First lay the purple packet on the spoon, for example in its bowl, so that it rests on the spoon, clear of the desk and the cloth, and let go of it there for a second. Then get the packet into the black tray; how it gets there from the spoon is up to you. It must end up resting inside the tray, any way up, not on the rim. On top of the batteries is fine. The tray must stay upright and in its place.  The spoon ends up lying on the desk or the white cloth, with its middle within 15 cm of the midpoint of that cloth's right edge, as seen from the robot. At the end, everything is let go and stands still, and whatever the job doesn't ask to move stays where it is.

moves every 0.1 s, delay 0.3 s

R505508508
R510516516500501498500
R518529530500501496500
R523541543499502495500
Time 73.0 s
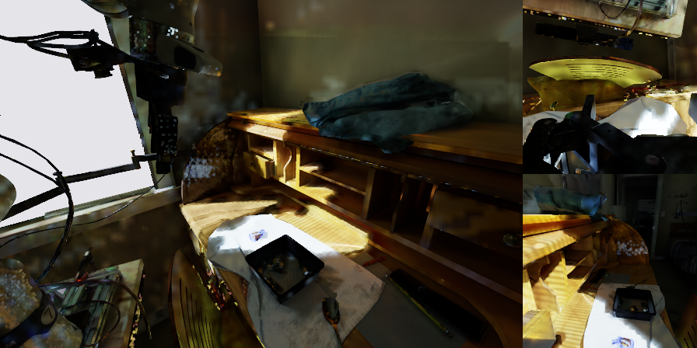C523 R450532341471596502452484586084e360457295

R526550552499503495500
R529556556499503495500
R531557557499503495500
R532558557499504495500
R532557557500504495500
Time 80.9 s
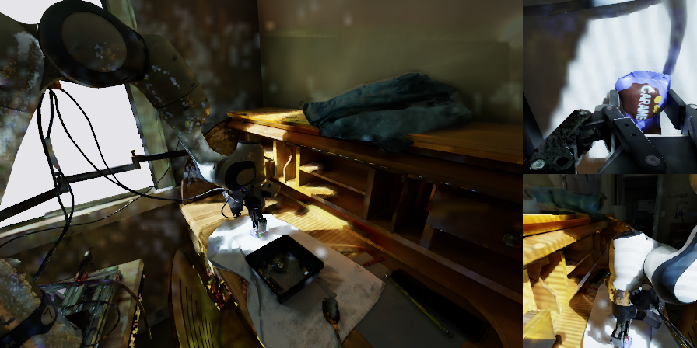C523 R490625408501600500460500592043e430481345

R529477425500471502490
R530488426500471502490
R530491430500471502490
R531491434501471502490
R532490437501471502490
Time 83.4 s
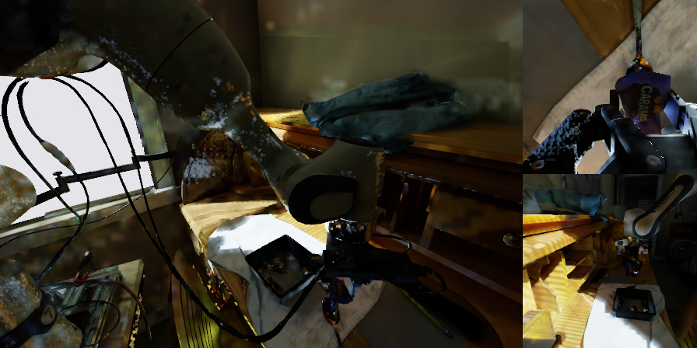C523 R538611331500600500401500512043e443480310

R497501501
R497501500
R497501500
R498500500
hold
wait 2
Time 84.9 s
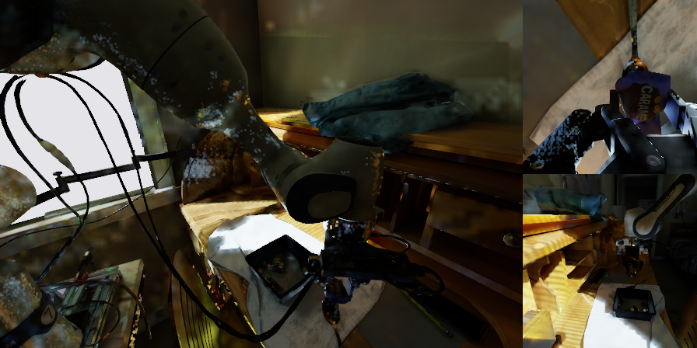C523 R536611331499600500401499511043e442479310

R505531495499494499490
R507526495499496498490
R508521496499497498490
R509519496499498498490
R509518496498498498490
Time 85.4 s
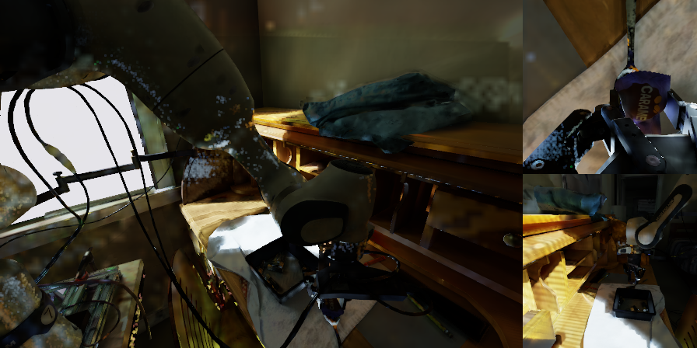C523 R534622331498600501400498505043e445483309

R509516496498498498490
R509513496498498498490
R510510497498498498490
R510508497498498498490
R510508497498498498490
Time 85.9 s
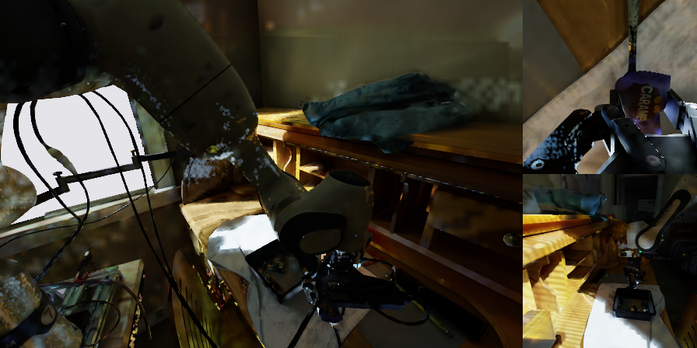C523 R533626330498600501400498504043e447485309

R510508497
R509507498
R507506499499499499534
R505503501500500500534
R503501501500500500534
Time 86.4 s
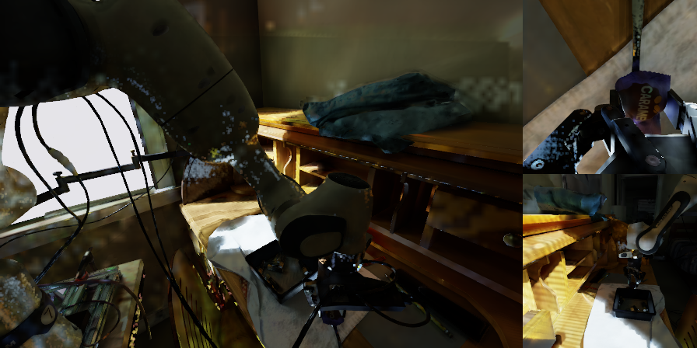C523 R534627329500600500400500503043e448486309

R501499501500500500526
R500499501500500500518
R498499500500500501509
R498499500
R498499499
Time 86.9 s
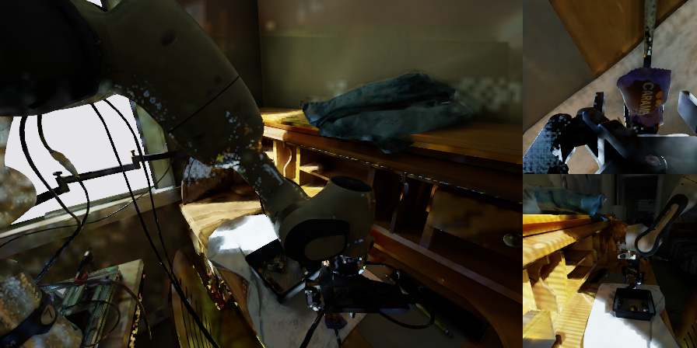C523 R536629329500600500400500502072e449487309

R498499499
R498499500
R498499500
R498499500
R498499500
R498501498
R499504497
R499506496
R499506496
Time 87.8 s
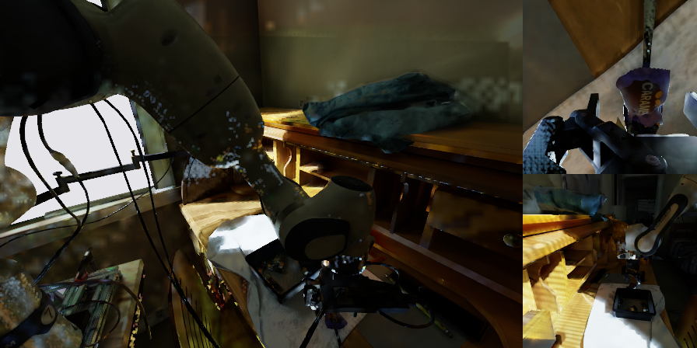C523 R536629329500600500400500502077e449487309

R499505498
R500503499
R501502500
R501502499
R501502500
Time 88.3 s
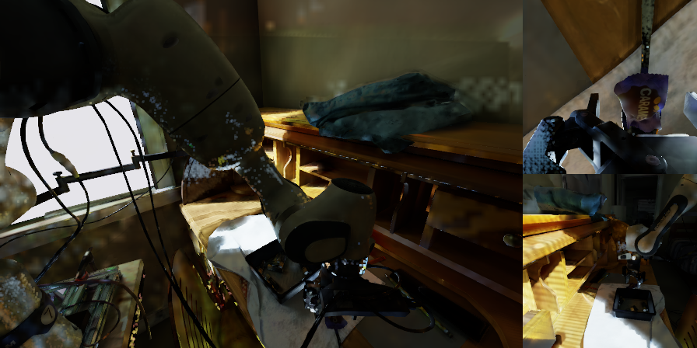C523 R535630328499600499400499503077e449488309

R501502500
hold
hold
hold
hold
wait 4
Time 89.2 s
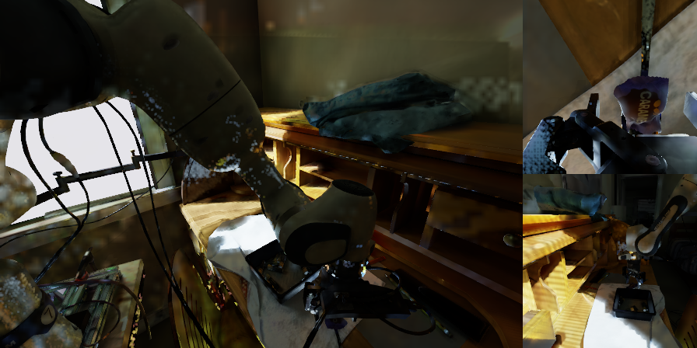C523 R535630328499600500400499502077e449488309

hold
hold
hold
R499499501500500500460
R499499500500500500460
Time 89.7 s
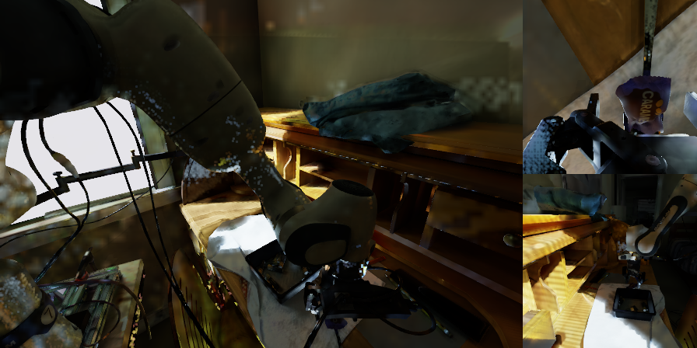C523 R536630328500600500400500502077e450488309

R499500500500500500460
R499500500500501500460
R499500500500501500460
R499500500500500500460
R499500499500500500460
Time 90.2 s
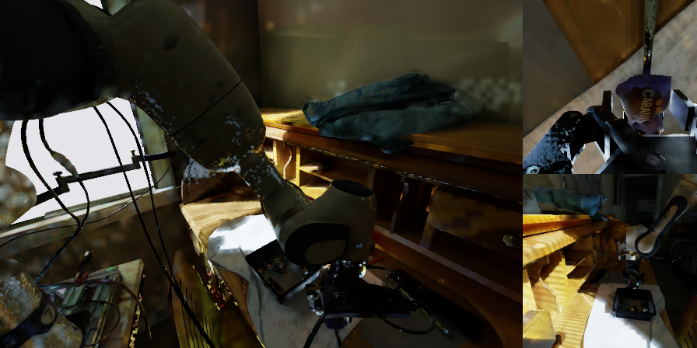C523 R536630328500600500400500502050e450488309

R499500499500500500460
R499500499500500500460
hold
hold
hold
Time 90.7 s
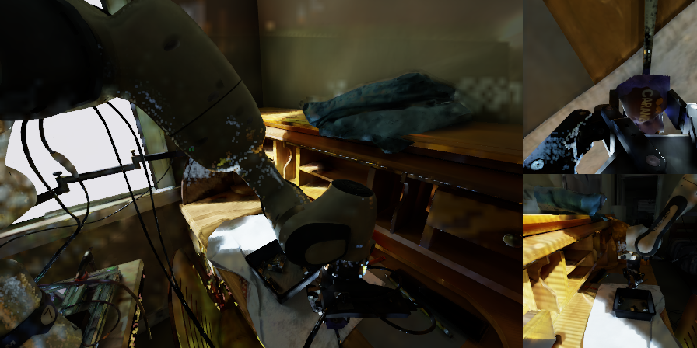C523 R536630328500600500400500503044e449488309

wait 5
R499488500
R499475500
R497454503
R493436505
R482439515
R472449524
R465463530
R461478534498501503490
R461487536498502503490
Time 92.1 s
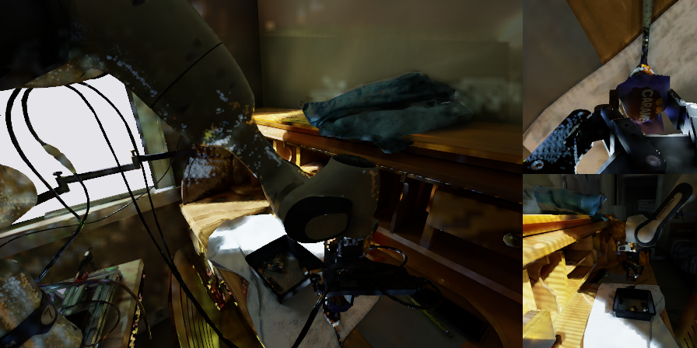C523 R537616331502600501400502502043e444481309

R462492538498502502490
R472493526498502501490
R475493526498502500490
R476493527498503499490
R473494532499503499490
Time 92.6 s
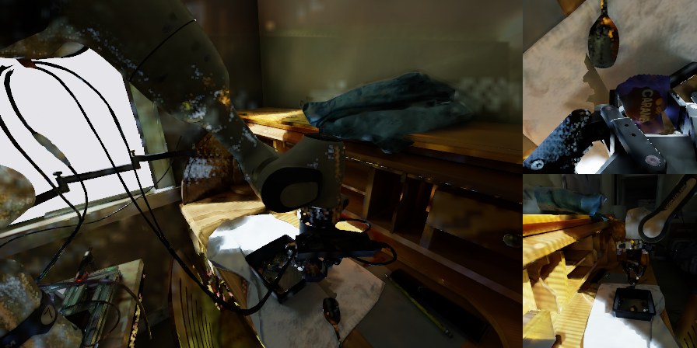C523 R525611345500600501400500500043e437474313

R479493525
R482504522
R485513518
R487520516
R490520514
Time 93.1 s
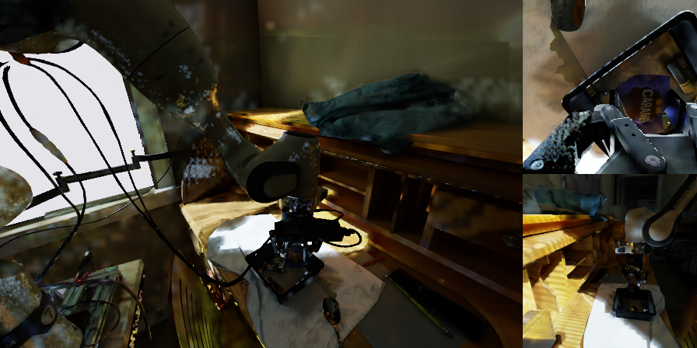C523 R516612356499600501400499501043e435473317

R496521508
R502520503497501498490
R505518499497501498490
R506516498497501498490
R507513499497501498490
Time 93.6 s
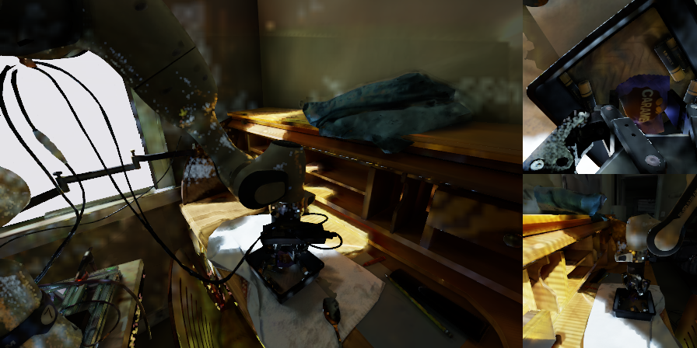C523 R510619362498600502400498502043e436474319

R508510499497501498490
R508509500497501498490
R509509500498501498490
R509509500498501498490
R509507500497501498490
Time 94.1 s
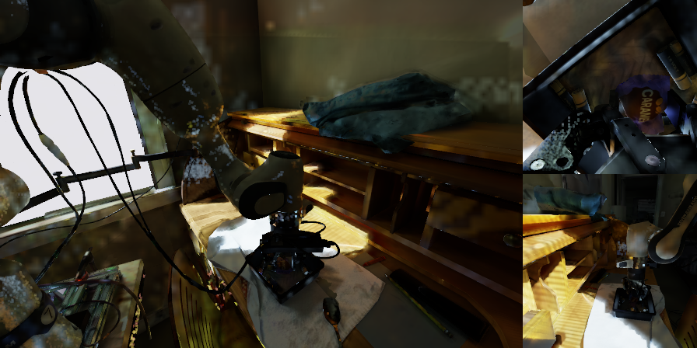C523 R509624362498600502400498502043e439477320

R509504499497501499490
R510502500497501499515
R511500500497501498515
R511500500497501498515
R510500500497501498509
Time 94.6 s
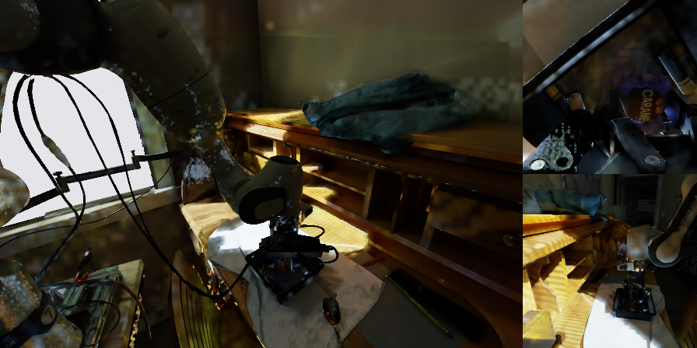C523 R509627362498600502400498502043e440478321

R508500501
R505501501
R502501500
hold
R499500498
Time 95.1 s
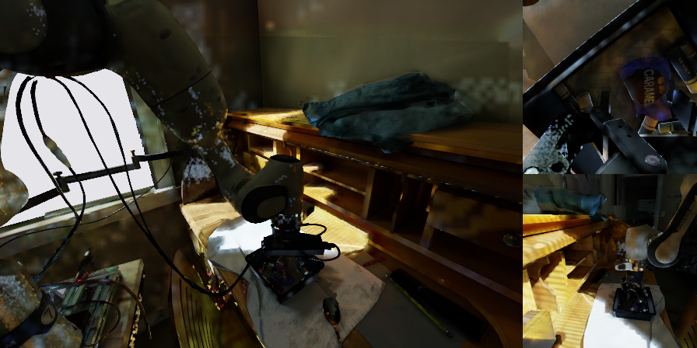C523 R511627362500600501400500503059e440479322

R499499498
R498499498
R498499499
R498499499
R499498499
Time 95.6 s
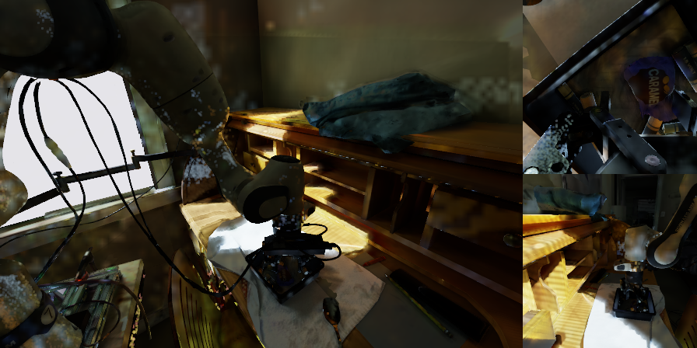C523 R512627362501600500400501503058e441479322

R499498500
hold
hold
hold
hold
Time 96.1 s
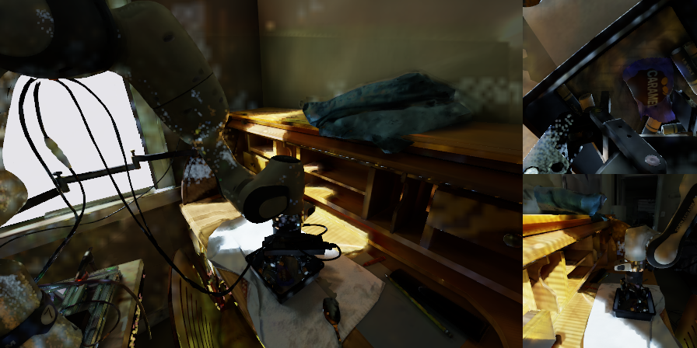C523 R512627362500600499400500503058e440479322

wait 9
R499487499
R499474499
R499451499501500500507
R497433498501500500507
R491421495501500500516
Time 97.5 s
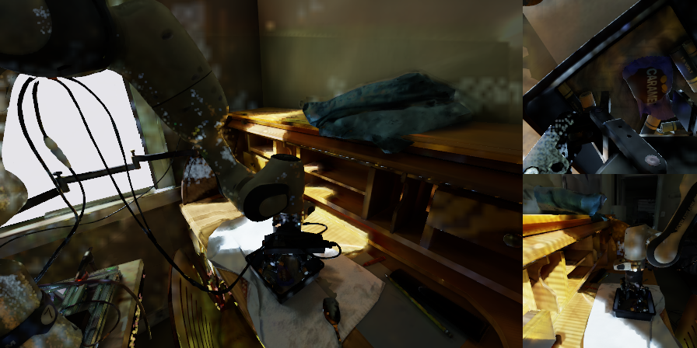C523 R512626362500600499400500503058e439478322

R485417492501500501510
R480427490501500501515
R479440489502499500507
R483465492502499500506
R487485495
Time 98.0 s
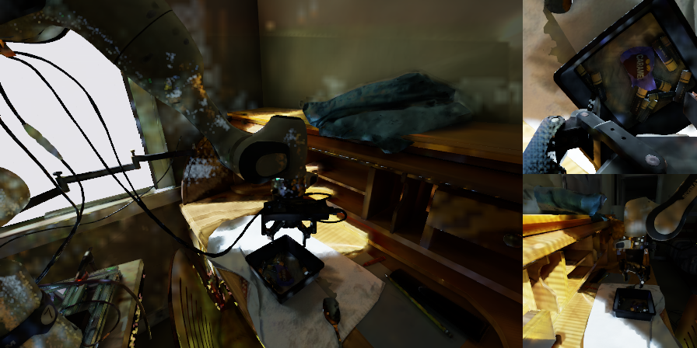C523 R512601361500600498400500503077e428468319

R491498498
R495504501
R498504502
R499503502
R501502502
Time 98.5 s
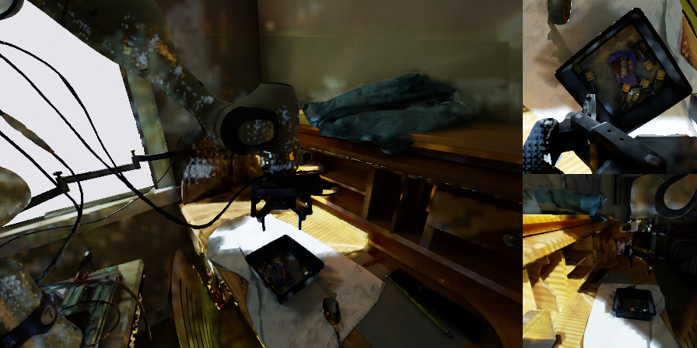C523 R508589358500600498400501503083e416461317

R502501502
R502501502
R502501502
R502501502
R501501501
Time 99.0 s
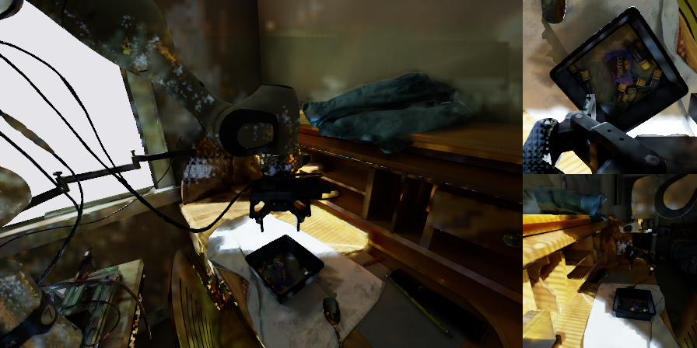C523 R507589358499600499400499502083e416461316

hold
hold
hold
hold
hold
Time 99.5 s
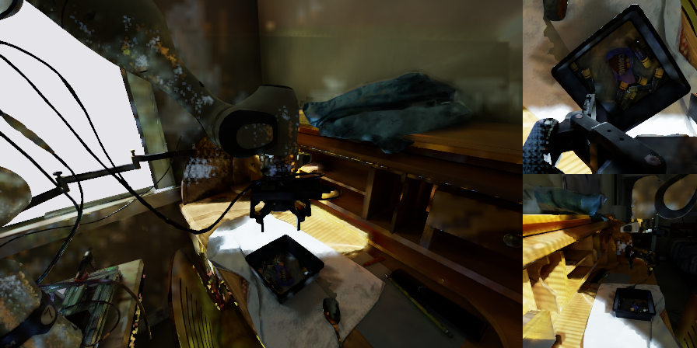C523 R507589359500600500400500502083e416461316

hold
hold
hold
hold
hold
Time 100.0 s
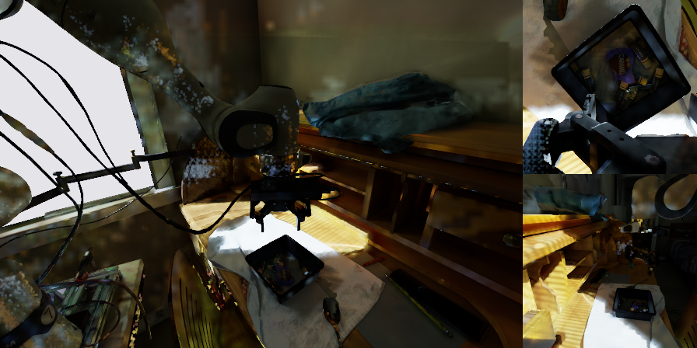C523 R507589359500600500400500502083e416461316

hold
hold
hold
hold
hold
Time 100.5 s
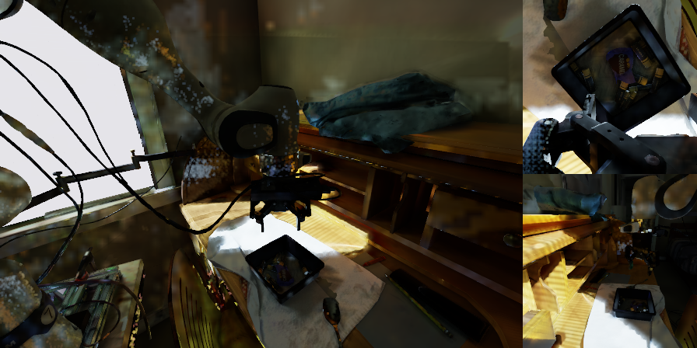C523 R507589359500600500400500502083e416461316

done
